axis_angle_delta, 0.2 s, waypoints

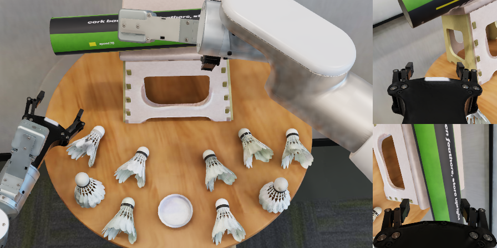R 651 -26 291, 65 9 -75, 76 -12 64, 71. L 595 252 150, 96 -26 -11, -29 -89 -34, 71. Camera 157 4 859, 50 1 -87, 1 -100 -1

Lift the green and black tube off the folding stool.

right position: 0.8 1.1 0.5; rotation: -0.89 0.02 0.45 3.6
